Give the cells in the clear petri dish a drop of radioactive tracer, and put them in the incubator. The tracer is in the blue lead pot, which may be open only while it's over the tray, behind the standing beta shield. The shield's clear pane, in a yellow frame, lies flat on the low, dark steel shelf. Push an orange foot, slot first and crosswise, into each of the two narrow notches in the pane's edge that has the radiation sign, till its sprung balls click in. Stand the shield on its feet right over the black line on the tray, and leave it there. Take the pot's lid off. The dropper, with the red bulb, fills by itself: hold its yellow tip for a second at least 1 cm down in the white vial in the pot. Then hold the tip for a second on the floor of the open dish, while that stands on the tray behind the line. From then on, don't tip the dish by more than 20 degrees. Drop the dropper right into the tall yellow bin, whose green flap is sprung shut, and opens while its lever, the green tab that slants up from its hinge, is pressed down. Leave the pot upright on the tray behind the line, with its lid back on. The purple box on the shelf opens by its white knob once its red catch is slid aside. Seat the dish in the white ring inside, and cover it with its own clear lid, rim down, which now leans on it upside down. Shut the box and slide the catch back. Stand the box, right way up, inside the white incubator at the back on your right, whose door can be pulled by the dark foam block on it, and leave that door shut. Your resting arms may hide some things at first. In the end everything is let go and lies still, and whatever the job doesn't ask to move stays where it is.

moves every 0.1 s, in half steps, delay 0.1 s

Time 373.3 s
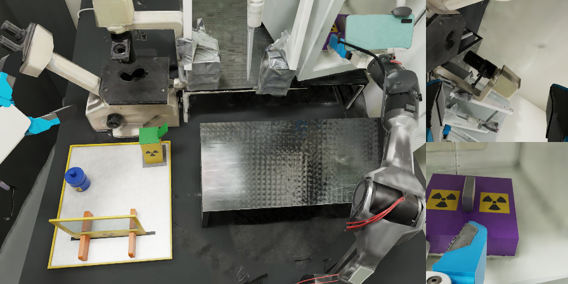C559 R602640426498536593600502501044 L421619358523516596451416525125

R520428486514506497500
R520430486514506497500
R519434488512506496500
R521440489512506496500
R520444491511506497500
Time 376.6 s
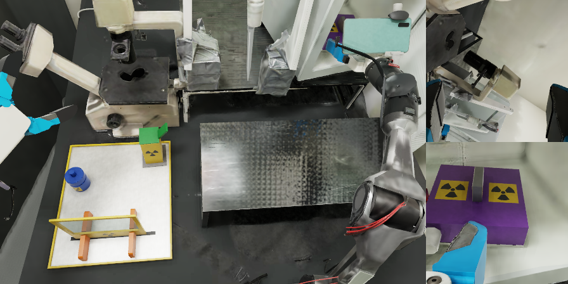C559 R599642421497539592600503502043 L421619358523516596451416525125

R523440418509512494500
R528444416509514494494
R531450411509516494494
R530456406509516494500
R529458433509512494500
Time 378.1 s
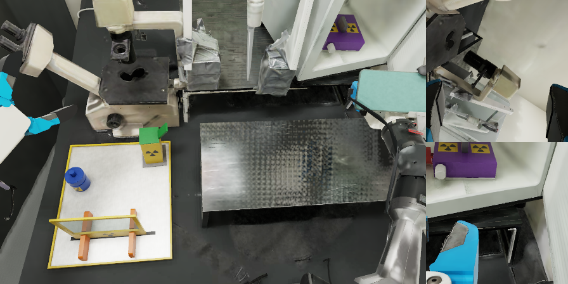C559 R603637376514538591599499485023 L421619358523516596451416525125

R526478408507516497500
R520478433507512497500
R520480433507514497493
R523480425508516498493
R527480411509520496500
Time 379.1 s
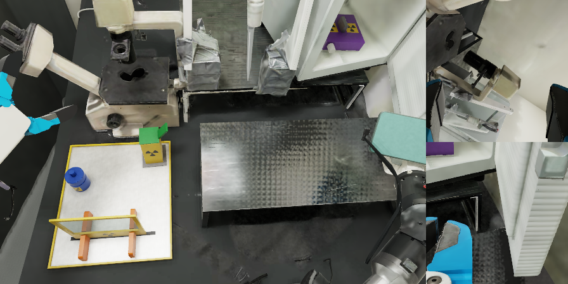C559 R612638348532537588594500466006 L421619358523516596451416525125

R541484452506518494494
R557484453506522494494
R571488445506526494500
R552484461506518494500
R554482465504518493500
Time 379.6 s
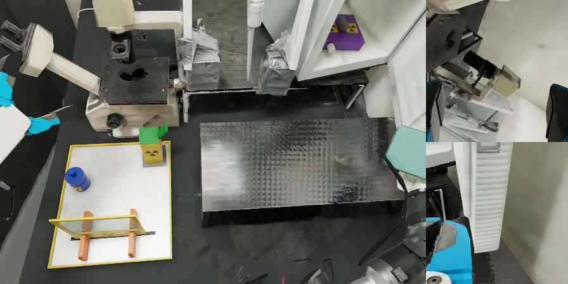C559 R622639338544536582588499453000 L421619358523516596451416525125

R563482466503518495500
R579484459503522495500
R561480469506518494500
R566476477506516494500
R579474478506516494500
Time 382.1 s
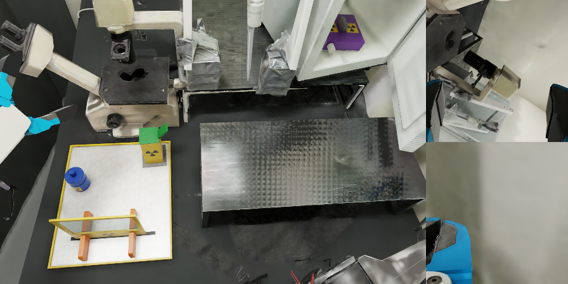C559 R656644346554535576581502441000 L421619358523516596451416525125

R509470494506504494500
R510470495504504493500
R509472494504504493500
R510472492503504495500
R512472491503506495500
R510472492503506495500
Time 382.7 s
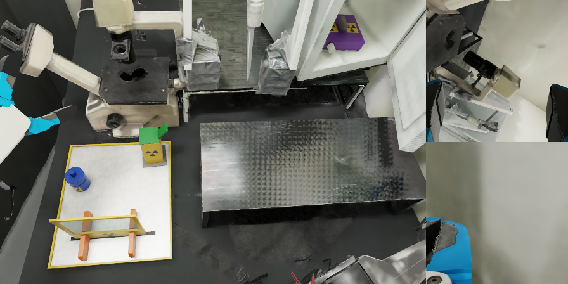C559 R656643346555535576581502441000 L421619358523516596451416525125

R512472491504504493500
R512470491504504493500
R510470492504504493500
R510472492503504495500
R510474492503504495500
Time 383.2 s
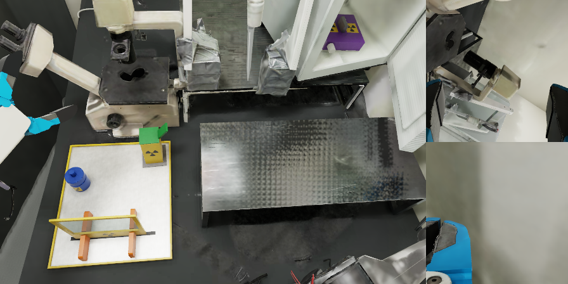C559 R656643346555535576581502441000 L421619358523516596451416525125

R510472492503504495500
R487472502504498493500
R464472509504494493500
R438474516504488493500
R421474522505482496500
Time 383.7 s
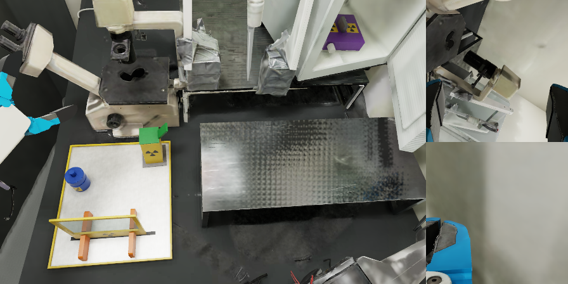C559 R654643347554535577582502442000 L421619358523516596451416525125

R436474517505486496500
R428476517505484496500
R417478517503482495500
R432478512503484495500
R427480516502482497500
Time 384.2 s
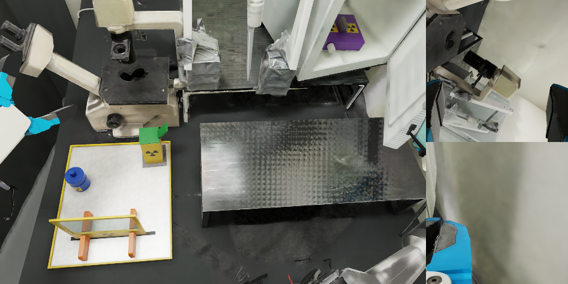C559 R641642350546534582587501451000 L421619358523516596451416525125

R420480519502482497500
R436480512504486498500
R431480516505484496500
R425482522505480496500
R442480518505486496500
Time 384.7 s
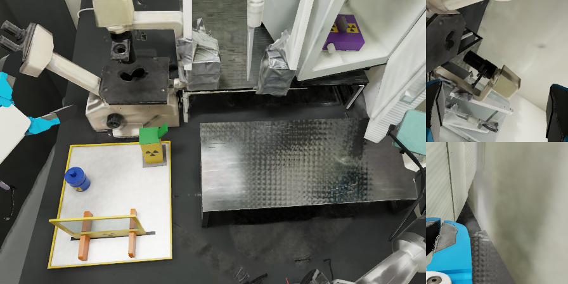C559 R628642355535535587592502462000 L421619358523516596451416525125

R435478526505482496500
R427476530505480496500
R440478524505484496500
R437476529505482496500
R436474536505482496500
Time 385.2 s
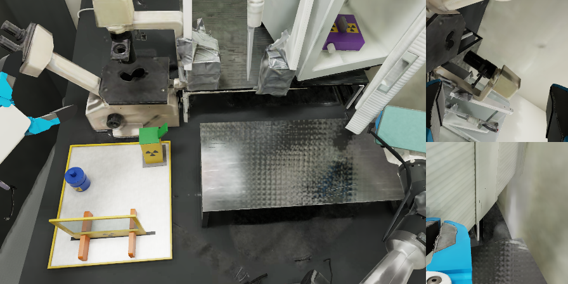C559 R615643361524535591597501474000 L421619358523516596451416525125

R449474530505486496500
R449472537507486497500
R449472544507486497500
R465472535507490497500
R460472541507488497500
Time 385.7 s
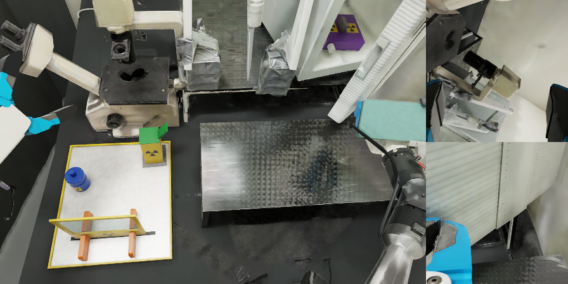C559 R602643368512535593599501487000 L421619358523516596451416525125

R457470551507488497500
R471468543508492495500
R468466548507492497500
R465466556508490498500
R479466546508494498500
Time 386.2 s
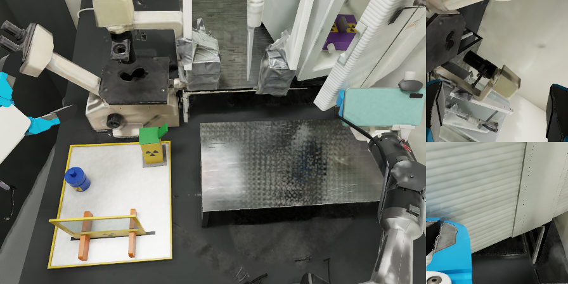C559 R592644378502536593600501497000 L421619358523516596451416525125

R478466547508494498500
R476464551508494498500
R480464551509496496500
R485464547508498498500
R492464540508498498500
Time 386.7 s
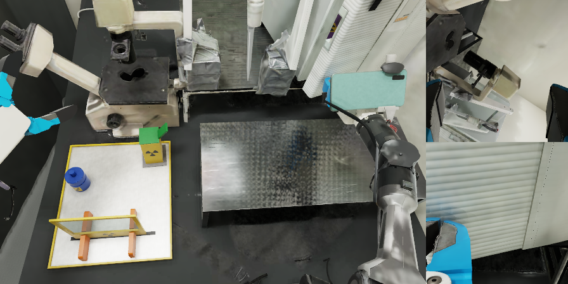C559 R585644387496536593600501504000 L421619358523516596451416525125

R496464533508500498500
R499466528508502498500
R502466527508502498500
R513462498508504498515
R522456471508506498515
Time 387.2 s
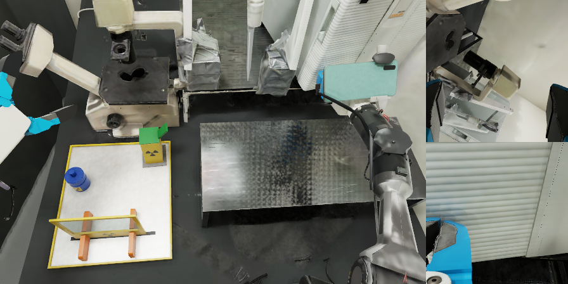C559 R582644393493535593600501507002 L421619358523516596451416525125

R527452448507510500534
R521452435507508500525
R528460435506510499512
R525468452504508498500
R522472460504506498517
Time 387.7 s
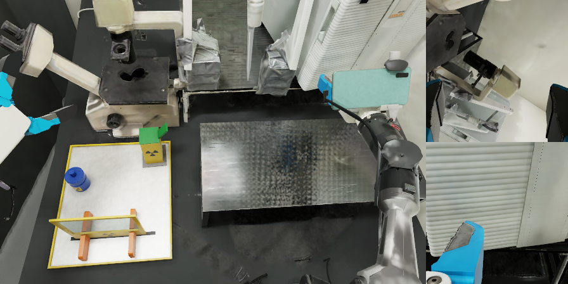C559 R585640386496534594600501504037 L421619358523516596451416525125

R521472461506506499517
R520472463506506499508
R518472467506506499500
R515472472506506499500
R515474476505506496500
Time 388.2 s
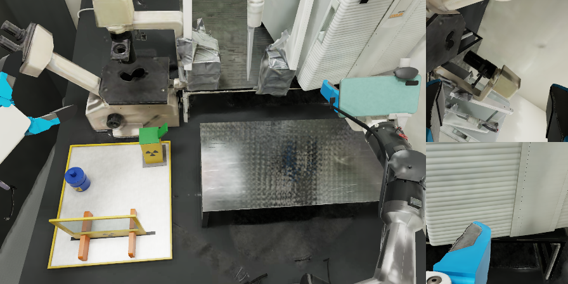C559 R587638379498534594600501502053 L421619358523516596451416525125

R515476476505506496507
R516476474505506496507
R516474474506506499500
R514476481506504499500
R511476486506504499500
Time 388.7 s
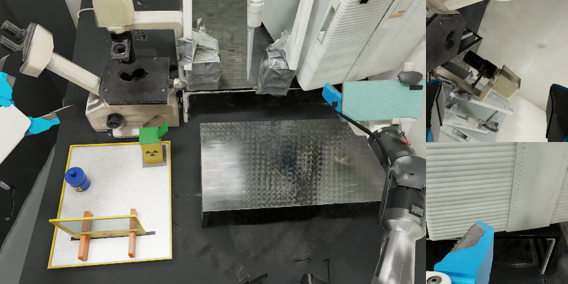C559 R588637376499535594600501501059 L421619358523516596451416525125

R511478490506504499500
R508476491506504499500
R508476491507504497500
R510476492507504497500
R510476492507504497500
R510474492507504497500
R510474492507504497500
R510474492507504497500
R510474492507504497500
R510474492507504497500
R510478495506504499500
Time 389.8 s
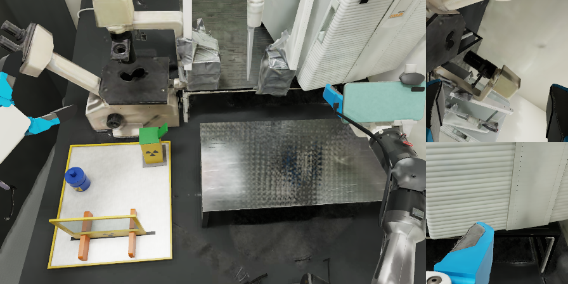C559 R588637375499535594600501500059 L421619358523516596451416525125

R509486496
R507492500
R504492500
R504492500
R504492500
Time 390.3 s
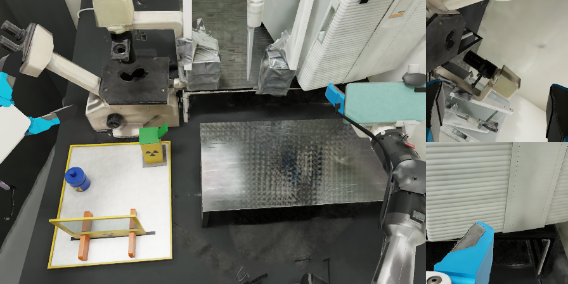C559 R589636374501533594600500499059 L421619358523516596451416525125

R504492500
R504494500
R504492500
R503492499
R503494499
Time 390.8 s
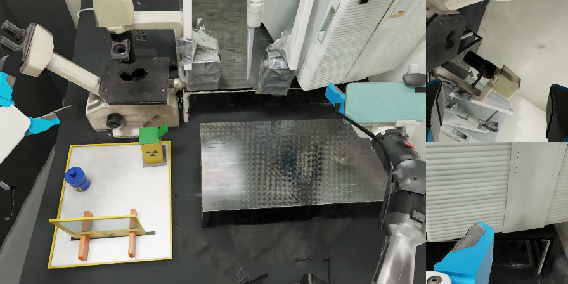C559 R589636374501533594600500499059 L421619358523516596451416525125

R503494499
R504494500
R504496500
R504494500
R502494501
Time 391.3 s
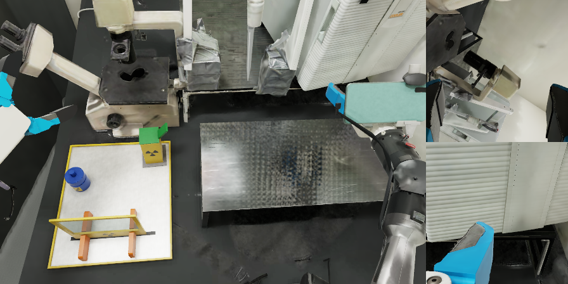C559 R589635374501533594600500499059 L421619358523516596451416525125

R502494501
R502494501
R502494501
R502496501
R502494501
R502494501
R502496501
R502496501
R502494501
R502494501
R502496501
R502494501
R502494501
R502496501
done
